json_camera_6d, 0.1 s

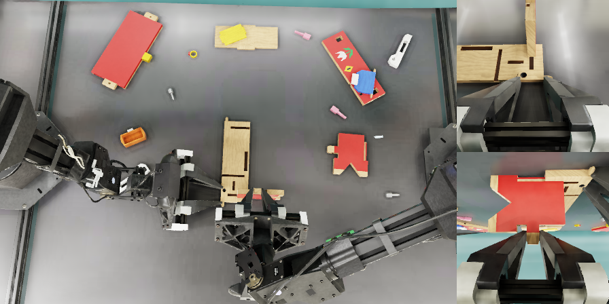R 53 83 735, 2 -52 86, -100 -5 0, 13. L -26 84 802, 91 13 39, -4 97 -24, 25. Camera 812, -1 -25 -97
{"right": {"position": [0.053, 0.083, 0.735], "rotation": [-0.040, 0.856, 0.516, -0.999, -0.046, -0.001], "gripper": 0.013}, "left": {"position": [-0.026, 0.084, 0.802], "rotation": [0.408, -0.206, -0.889, -0.039, 0.969, -0.242], "gripper": 0.025}}

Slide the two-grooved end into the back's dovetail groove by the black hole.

{"right": {"position": [0.047, 0.082, 0.736], "rotation": [-0.045, 0.856, 0.516, -0.999, -0.048, -0.008], "gripper": 0.000}, "left": {"position": [-0.026, 0.085, 0.802], "rotation": [0.408, -0.207, -0.889, -0.039, 0.969, -0.243], "gripper": 0.024}}
